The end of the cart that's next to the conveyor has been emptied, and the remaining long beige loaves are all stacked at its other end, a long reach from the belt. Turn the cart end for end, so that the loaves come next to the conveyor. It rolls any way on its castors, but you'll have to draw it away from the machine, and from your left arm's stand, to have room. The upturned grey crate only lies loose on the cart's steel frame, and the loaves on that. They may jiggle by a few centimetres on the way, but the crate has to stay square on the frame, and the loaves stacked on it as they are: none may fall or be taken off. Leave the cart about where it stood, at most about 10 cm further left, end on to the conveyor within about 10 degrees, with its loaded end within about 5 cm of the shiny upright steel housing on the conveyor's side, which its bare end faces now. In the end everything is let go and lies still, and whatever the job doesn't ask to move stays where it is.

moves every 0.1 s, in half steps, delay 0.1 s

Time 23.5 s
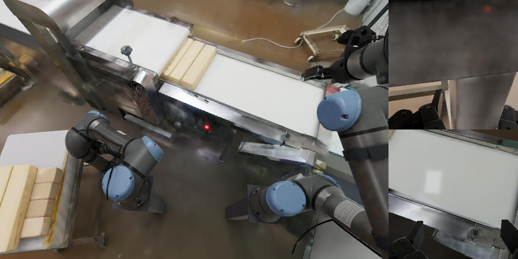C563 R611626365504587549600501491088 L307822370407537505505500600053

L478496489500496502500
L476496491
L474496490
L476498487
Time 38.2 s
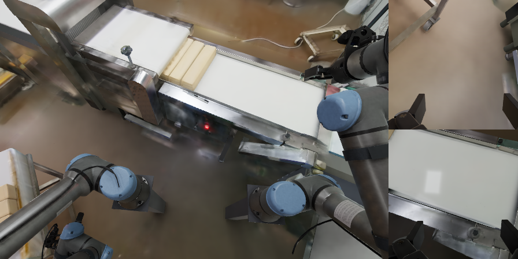C563 R611626365504587549600501491088 L352787257467573560535451580088

L573524475533476505500
L552514484525482506500
L531506491515488506500
L514504496507496503500
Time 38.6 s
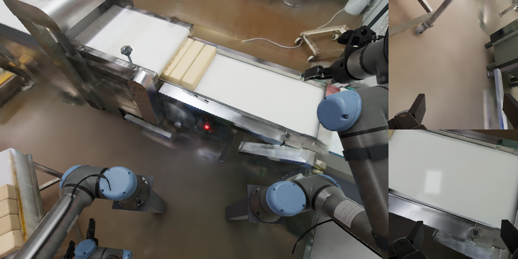C563 R611626365504587549600501491088 L365791252456559568526436573088

L504502499
hold
hold
hold
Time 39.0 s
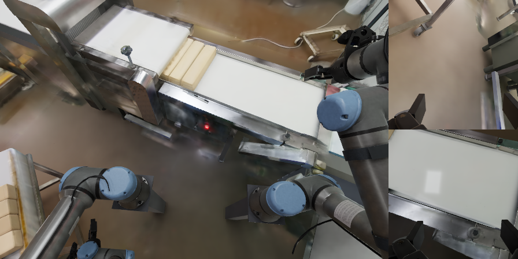C563 R611626365504587549600501491088 L366792252455558568526435572088

L495504491500500502500
L484518472496504511500
L466534444491508524500
L446550419487514534500
L430560397484516543500
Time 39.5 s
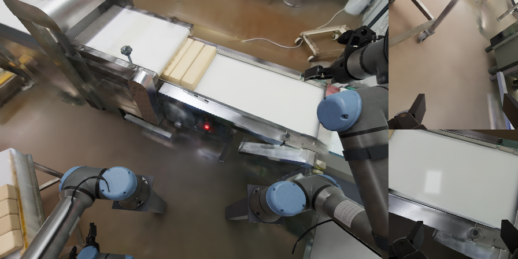C563 R611626365504587549600501491088 L362796245452556568534441573088

L418566385479518550500
L410566380477518552500
L406562382475516552500
L405554389475514550500
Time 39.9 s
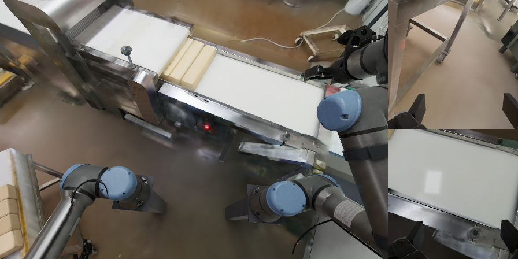C563 R611626365504587549600501491088 L347807224443548567557465574088

L413544402477512548500
L421534419479510539500
L441526440484508531500
L460516463490504518500
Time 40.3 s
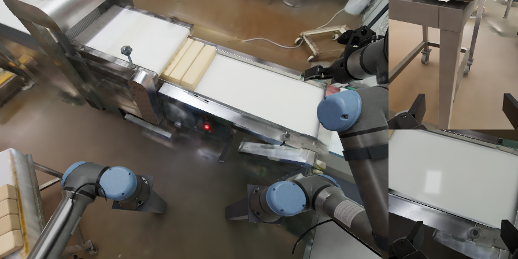C563 R611626365504587549600501491088 L331815206435540565569494573088

L484506486495502509500
L496500499
hold
hold
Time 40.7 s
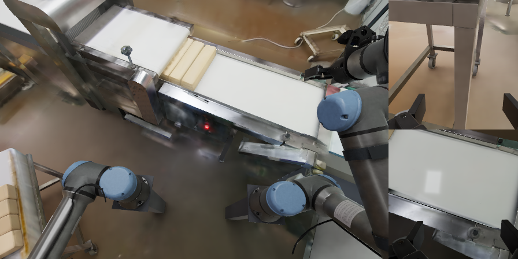C563 R611626365504587549600501491088 L328817203434539564570500572088

hold
L495502505500500500495
L490502512500500500495
L484504516500500500495
L485504520
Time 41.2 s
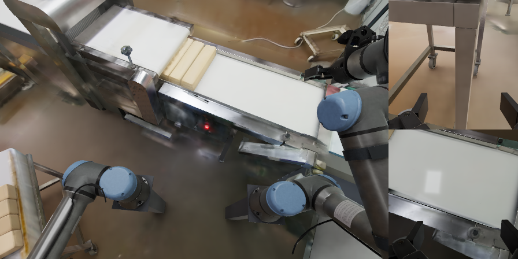C563 R611626365504587549600501491088 L327817203434539564570501572083

L485506518
L485506518
L485506518
L486504518
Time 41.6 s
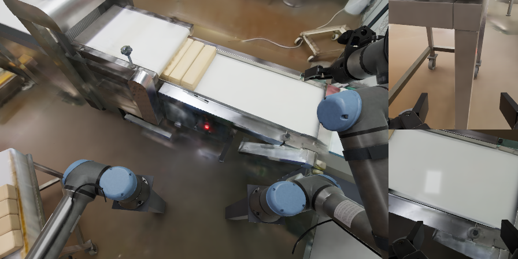C563 R611626365504587549600501491088 L324818206434539564570501572083

L487504520
L490504516
L488504516502500500494
L488504516502500500494
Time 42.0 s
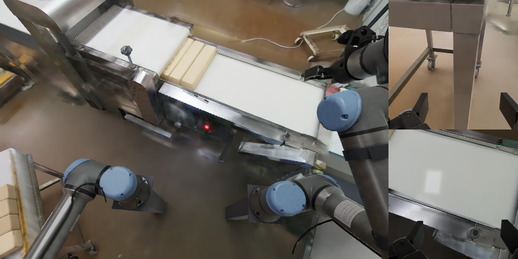C563 R611626365504587549600501491088 L322818209434539564570501572083

L485504518500500500494
L485506518
L485506518
L485506518
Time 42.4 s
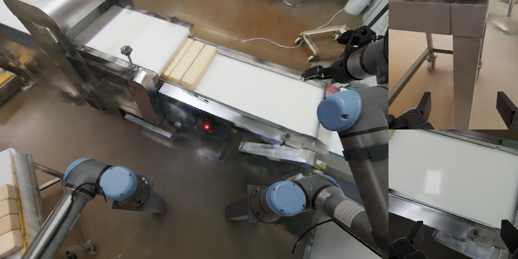C563 R611626365504587549600501491088 L319819212434539564569501572077

L486504518
L486504518
L486504518
L488504516
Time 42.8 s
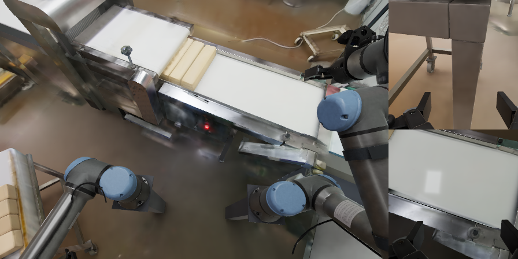C563 R611626365504587549600501491088 L316820215434539564569501572077

L488504516502500500494
L488504516502500500494
L485506518500500500494
L484506516
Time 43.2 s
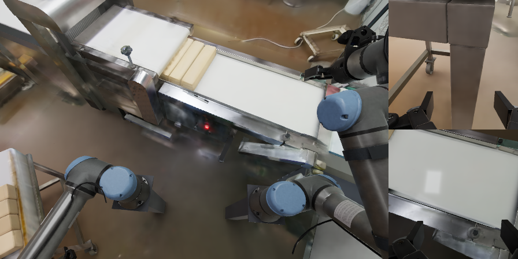C563 R611626365504587549600501491088 L314820217434538564569500572071

L485506520
L486504518
L487504520
L486504518
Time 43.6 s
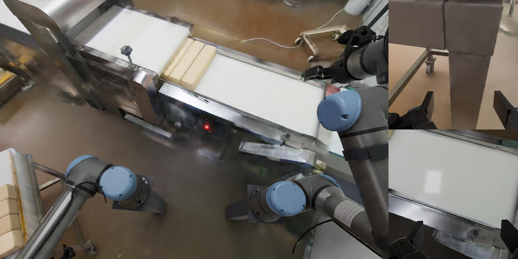C563 R611626365504587549600501491088 L311821220433539564569501572071

L485506520
L490504514
L492502513502500500482
L492502511500500500482
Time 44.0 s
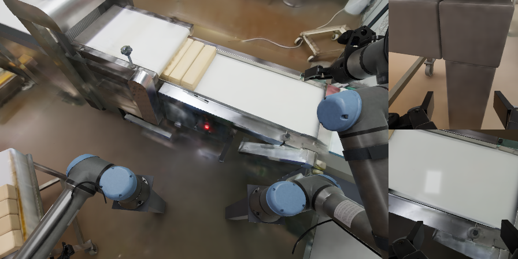C563 R611626365504587549600501491088 L309822223433539564569501572071

L490502514500500500482
L492502513
L494500513
L494500513
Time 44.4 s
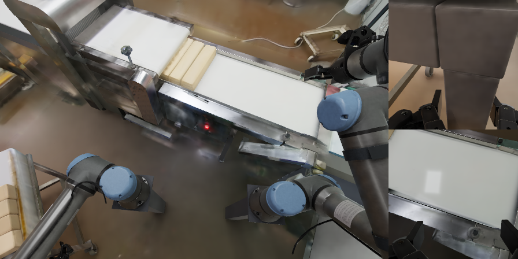C563 R611626365504587549600501491088 L308822224433539564569501572053

L494500513
L496502513
L496502517
L499502518
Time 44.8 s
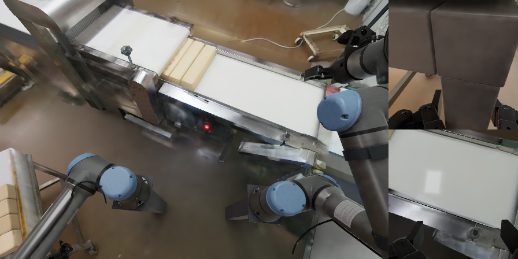C563 R611626365504587549600501491088 L307822226433539563569501572053

L501502520502498498500
L501502520
L501502522
L502502524502500500500
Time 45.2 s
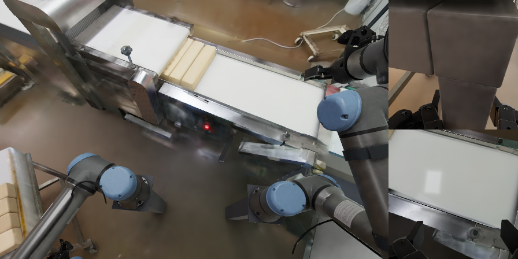C563 R611626365504587549600501491088 L307822228433539563568500573053

L502502528502498500500
L502502530
L503502532502496500500
L502502530
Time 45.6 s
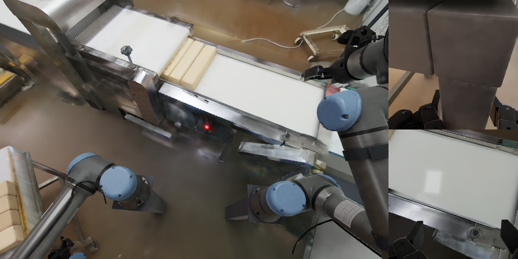C563 R611626365504587549600501491088 L307822231432539562567500574053

L502502530
L500502528500498500500
L502502530
L502502530502496500500
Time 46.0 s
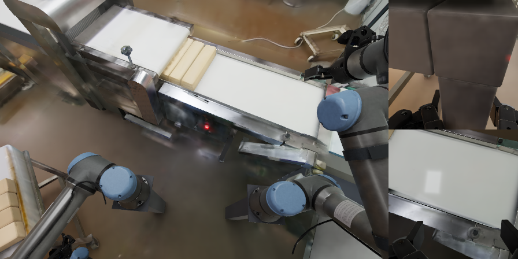C563 R611626365504587549600501491088 L307822235430539560566501575053

L502502530
L502502530502496500500
L502502530
L502502524
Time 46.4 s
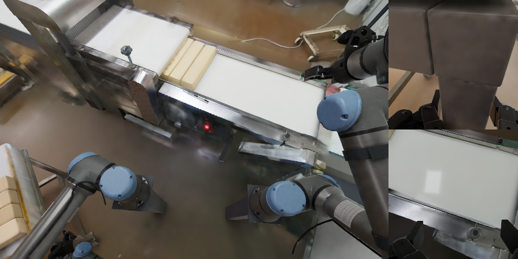C563 R611626365504587549600501491088 L307822239429538559564500577053

L502502524502498500500
L500502524
L500500530502496500500
L500502530500496500500
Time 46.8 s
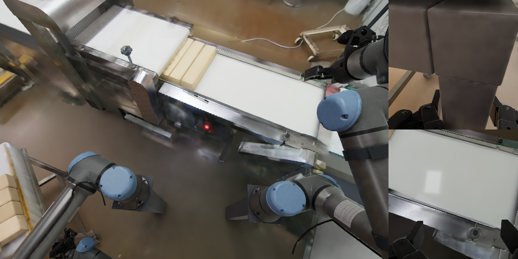C563 R611626365504587549600501491088 L307822242428538558562500578053

L502500530
L500502528500496500500
L500502528
L500502528502496500500
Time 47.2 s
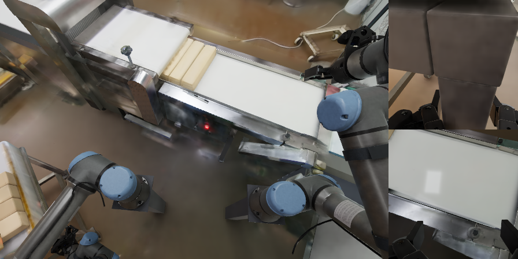C563 R611626365504587549600501491088 L307821246426538555560501580053

L502502528502496500500
L500500528
L500500500
hold
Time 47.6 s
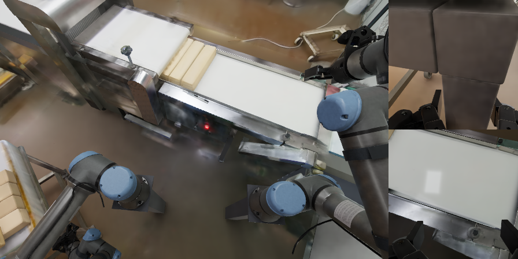C563 R611626365504587549600501491088 L307821249425538554559501581053

L501500480
L499500482
L500498484
hold
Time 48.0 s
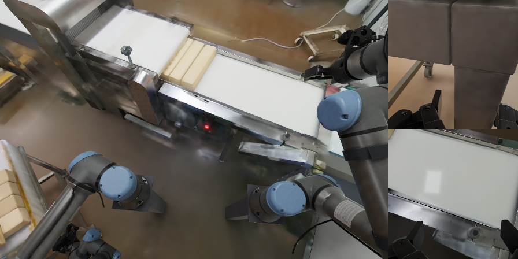C563 R611626365504587549600501491088 L307822248425538554558500581053

hold
L499500504
L499500510
L498500514
L501502518500498500500
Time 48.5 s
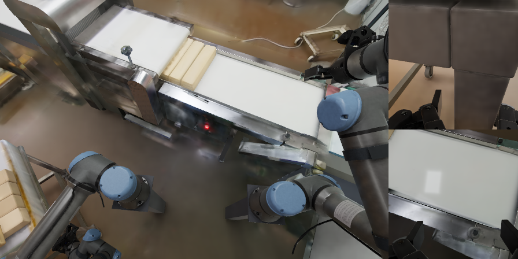C563 R611626365504587549600501491088 L307821248425538554558500581053

L500502516
L501502518500496500500
L500500516
L501500518
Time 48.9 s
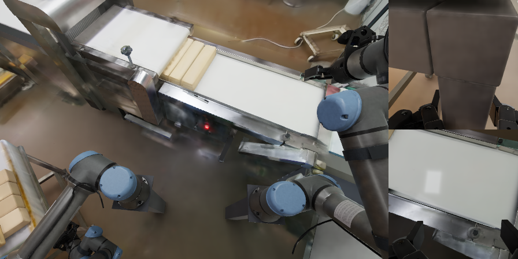C563 R611626365504587549600501491088 L307821250424538552557501582053

L501500522502498500500
L499502522
L500502524502496500500
L500502524
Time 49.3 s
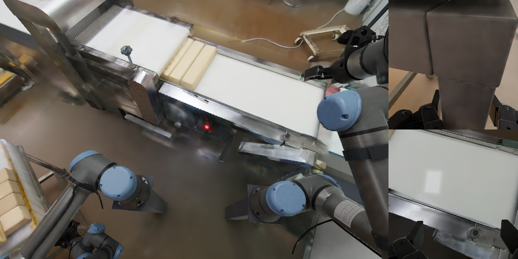C563 R611626365504587549600501491088 L307821253423538551555501583053

L500502526502496500500
L500502526
L500502528502496500500
L498502527
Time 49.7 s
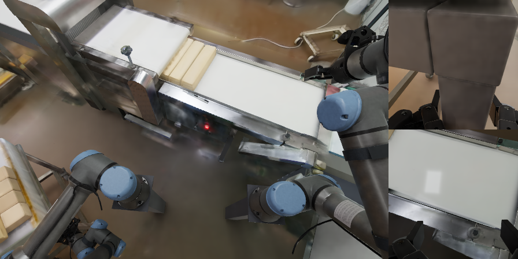C563 R611626365504587549600501491088 L307821256421538549553500585053

L498500529500496500500
L498500527500496500500
L500500526
L498502527502496500500
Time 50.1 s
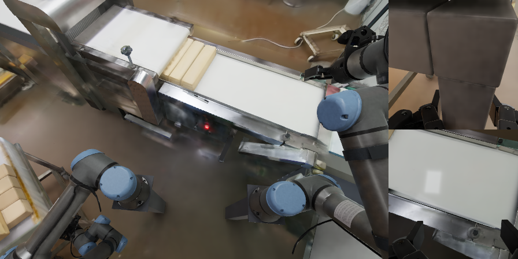C563 R611626365504587549600501491088 L306821260420538547551501586053

L498502527500496500500
L498502529500496500500
L500502526500496500500
L498502527
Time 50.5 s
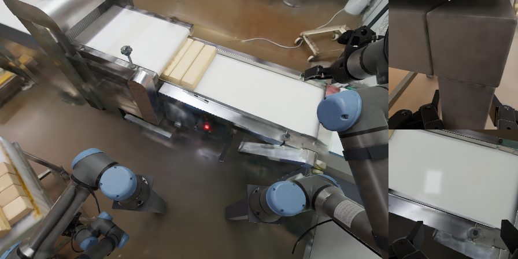C563 R611626365504587549600501491088 L306821264419538545549501587053

L499502520
L499502520500498500500
L499502520500496500500
L498502527
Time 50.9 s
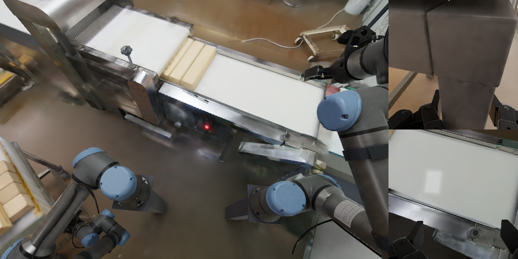C563 R611626365504587549600501491088 L305821267418537543547501588053

L498502527502496500500
L498502527
L498502527502496500500
L498502527500498500500
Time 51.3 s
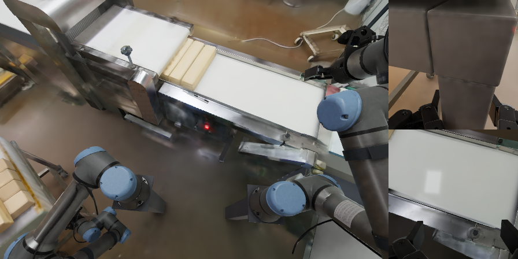C563 R611626365504587549600501491088 L305821272417537541544500590053

L498502527500496500500
L498502527
L498502527500496500500
L498502525
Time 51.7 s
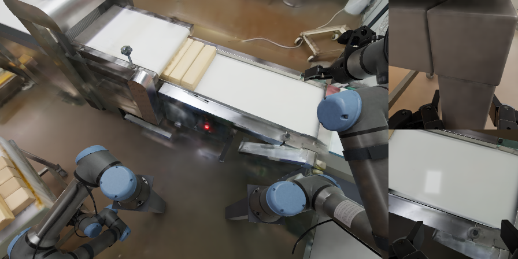C563 R611626365504587549600501491088 L304821275416537539542501591053

L498500527500496502500
L499500520
L499502520
L497502521502498500500
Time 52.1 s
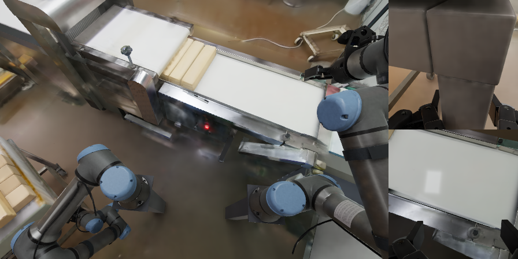C563 R611626365504587549600501491088 L304821279414536537540501592053

L496502527
L496500527
L498502525500498500500
L498502525
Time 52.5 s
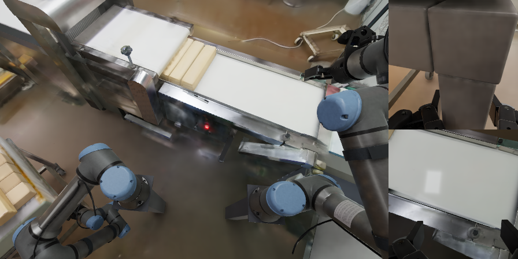C563 R611626365504587549600501491088 L303821283414536536539500592053

L496502525
L496500525500498500500
L496500525
L498500525
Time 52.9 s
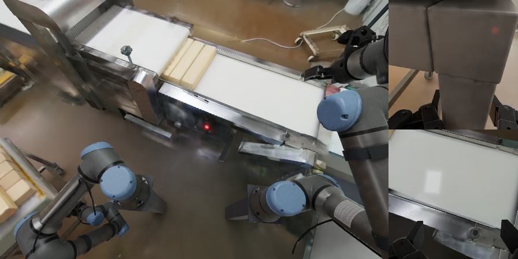C563 R611626365504587549600501491088 L302821286413536534537500593053

L496502527
L496502525500498500500
L497502521
L499500518
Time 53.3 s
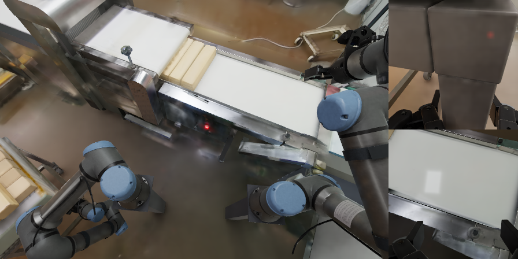C563 R611626365504587549600501491088 L301822290413536533536501593053

L497500521
L496500525
L496500525
L496500525
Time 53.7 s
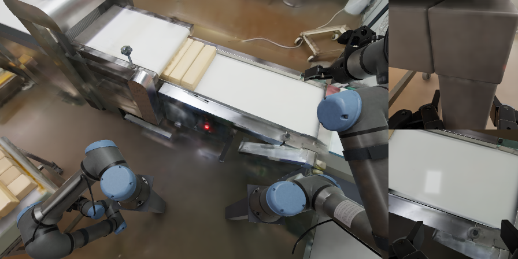C563 R611626365504587549600501491088 L301821293413536533536501593053

L496500525
L496502525
L495502523
L496500525500498502500
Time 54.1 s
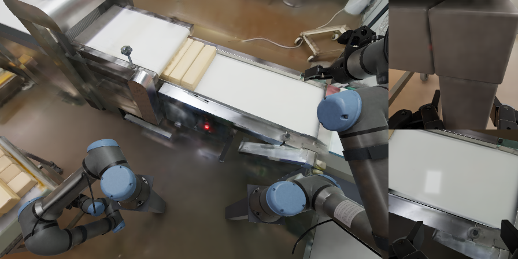C563 R611626365504587549600501491088 L300821297413536533536501593053

L496500525
L496500525
L496502525
L497502519
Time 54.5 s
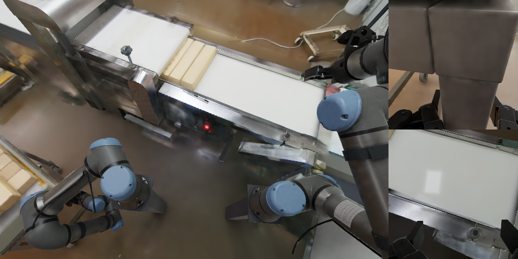C563 R611626365504587549600501491088 L299821301412536532534501594053

L495500519
L495500519
L494500525500504500500
L493498523
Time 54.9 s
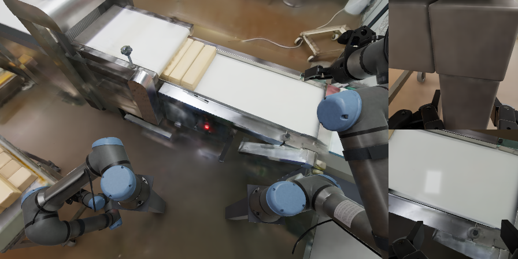C563 R611626365504587549600501491088 L298822305412536532535501594053

L493498523
L491498524
L491498524
L491498524500502500500
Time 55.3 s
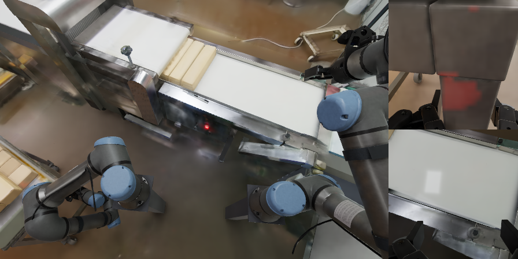C563 R611626365504587549600501491088 L297822308413536533536501593053

L493498523
L491498524500504502500
L491498522
L491498522
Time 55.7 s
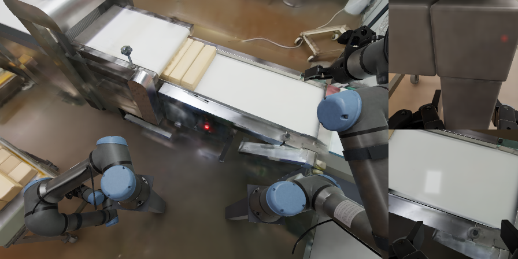C563 R611626365504587549600501491088 L296822312413536534537501593053

L496500517
L495500519500504500500
L493500519
L492498525500506500500
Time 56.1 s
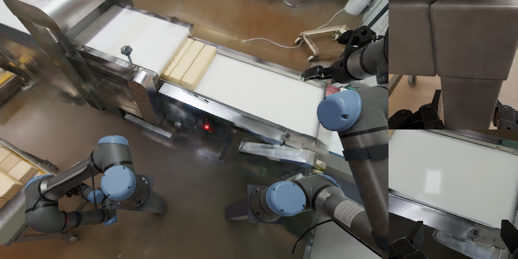C563 R611626365504587549600501491088 L295822315413535535538501593053

L491498524
L493498521500506500500
L491498524
L491498524500506502500
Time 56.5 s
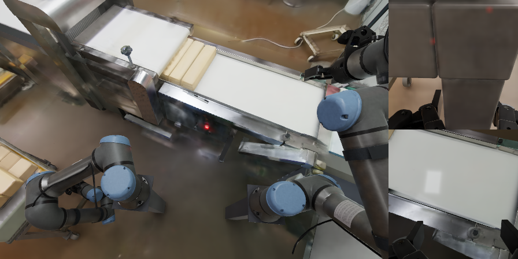C563 R611626365504587549600501491088 L294822319414536538540500592053

L492498525
L493498521500506500500
L493500523
L493498523500506500500
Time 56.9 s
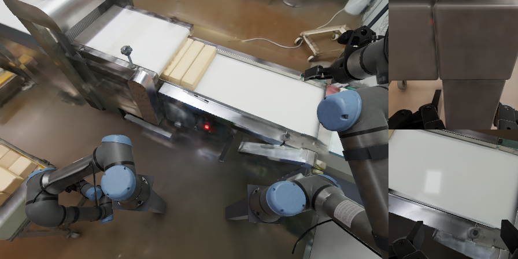C563 R611626365504587549600501491088 L293822323415535539542501591053

L492498525
L494498517500504502500
L495498519500506500500
L494498517500508500500
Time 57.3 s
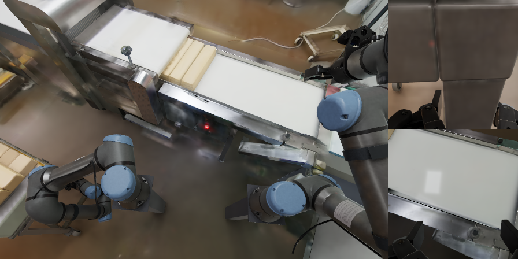C563 R611626365504587549600501491088 L292822327416535542545500589053

L493498523500508500500
L493498523500508502500
L493498521500508502500
L493498519500506502500
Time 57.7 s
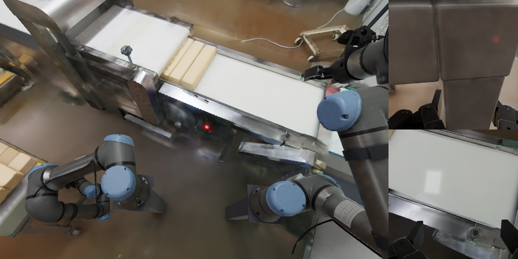C563 R611626365504587549600501491088 L291822330418535546549500587053

L494498517500506500500
L494498517
L496498515500506500500
L496498513
